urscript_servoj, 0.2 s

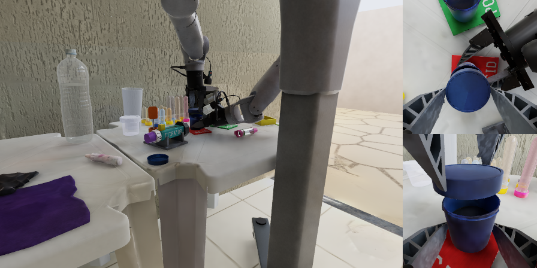R joints -47 -71 -24 -63 72 -35 -34, 467 6 21, 86 39 -34, 41 -91 -1, 53. L joints 18 -84 12 -51 -10 34 -63, 471 14 91, 1 1 -100, -98 18 0, 59. Camera -316 613 254, 75 -61 -27, -63 -78 -1
servoj([-0.8284, -1.2350, -0.4209, -1.0952, 1.2497, -0.6022, -0.5970]) # right
rq_move(92) # right
servoj([0.3221, -1.4601, 0.2088, -0.8976, -0.1727, 0.6009, -1.0970]) # left
rq_move(73) # left

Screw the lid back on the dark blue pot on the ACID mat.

rq_move(117) # right
servoj([0.3320, -1.4726, 0.2077, -0.8758, -0.1730, 0.5932, -1.0899]) # left
rq_move(105) # left
